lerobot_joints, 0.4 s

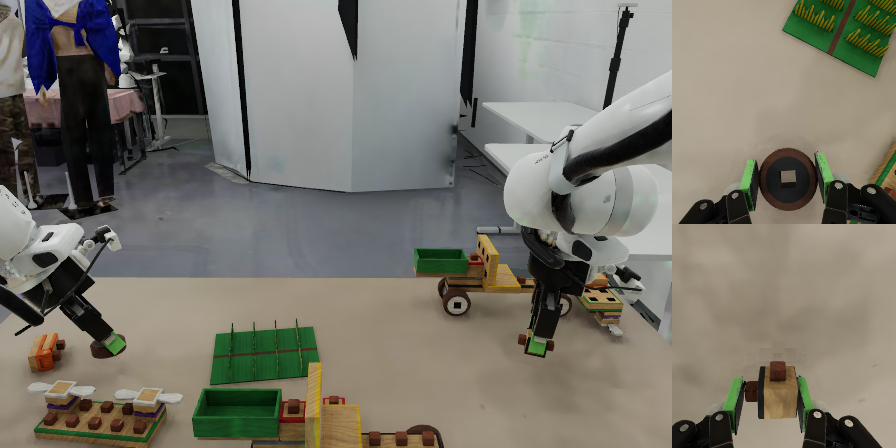R joints 7 12 -3 -119 8 130 109, 573 -354 52, 0 6 -100, -95 32 2, 43. L joints 7 7 -8 -129 -43 141 82, 574 329 50, 19 -46 -87, -77 -62 16, 51. Camera -138 -20 528, 93 -1 -36, -1 -100 0
{"right_j1.pos": 7.0, "right_j2.pos": 12.1, "right_j3.pos": -3.4, "right_j4.pos": -119.2, "right_j5.pos": 8.3, "right_j6.pos": 130.4, "right_j7.pos": 109.0, "right_grip.pos": 53, "left_j1.pos": 7.1, "left_j2.pos": 6.8, "left_j3.pos": -7.7, "left_j4.pos": -129.5, "left_j5.pos": -42.6, "left_j6.pos": 140.8, "left_j7.pos": 81.8, "left_grip.pos": 63}

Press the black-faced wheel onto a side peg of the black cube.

{"right_j1.pos": 9.3, "right_j2.pos": 6.8, "right_j3.pos": 0.4, "right_j4.pos": -122.4, "right_j5.pos": 15.4, "right_j6.pos": 129.5, "right_j7.pos": 106.3, "right_grip.pos": 4, "left_j1.pos": 2.6, "left_j2.pos": 1.3, "left_j3.pos": -8.6, "left_j4.pos": -130.7, "left_j5.pos": -38.9, "left_j6.pos": 137.7, "left_j7.pos": 44.1, "left_grip.pos": 13}
